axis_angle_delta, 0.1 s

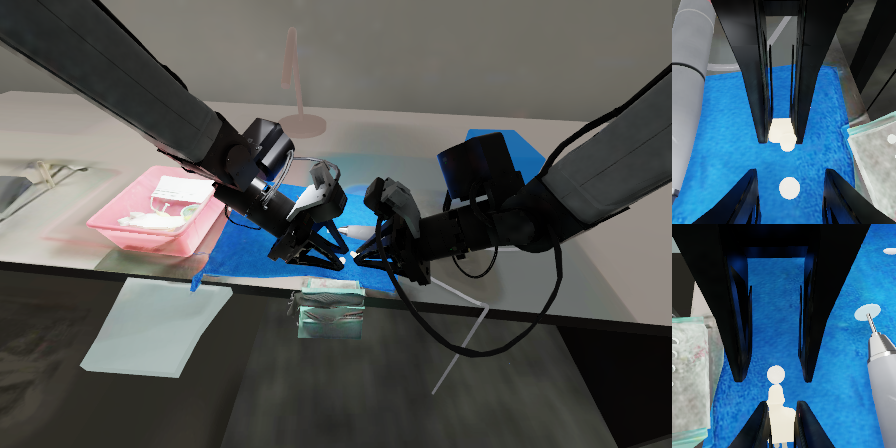R 283 -60 23, 20 81 -55, 97 -26 -2, 14. L 290 -20 18, -23 -80 -55, -97 26 2, 33. Camera 0 -3 339, 75 -3 -67, -3 -100 2

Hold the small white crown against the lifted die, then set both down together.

right position: 0.0 0.0 0.0; rotation: 0.00 1.00 0.08 0.1; gripper: 0.9
left position: 0.5 1.3 4.3; rotation: -0.60 -0.80 0.02 1.2; gripper: 3.4
